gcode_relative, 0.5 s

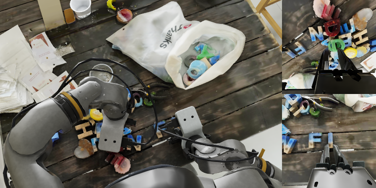R 158 -138 22, 53 4 -85, 0 -100 -5, 10. L 224 19 59, -10 7 -99, 48 88 2, 21. Camera 84 4 701, 30 -11 -95, -34 -94 0

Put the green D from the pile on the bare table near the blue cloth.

T1 G91 G1 X-0.4 Y0.6 Z-1.2 A0.0 B0.0 C0.0 S0.0
T2 G91 G1 X0.0 Y0.0 Z0.0 A0.0 B0.0 C0.0 S20.8
